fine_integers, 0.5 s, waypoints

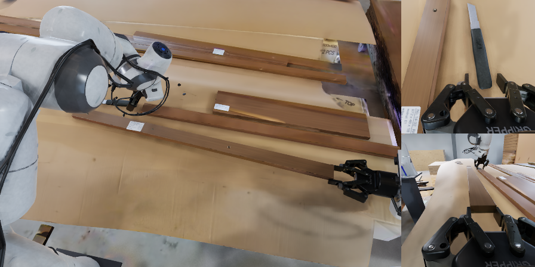R 435 -347 78, 14 97 -20, 99 -14 -3, 49. L 647 403 18, 2 51 -86, 100 -5 0, 58. Camera 6 -20 812, 56 12 -82, 20 -98 -1
43505,-34689,7756,-14831,-12485,-11778,4851,64711,40346,1816,-19686,-18784,-5362,5779

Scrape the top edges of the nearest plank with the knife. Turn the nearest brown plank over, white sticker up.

41686,-35494,3481,-16323,-14109,-10613,870,64708,40345,1806,-19675,-18791,-5367,5821
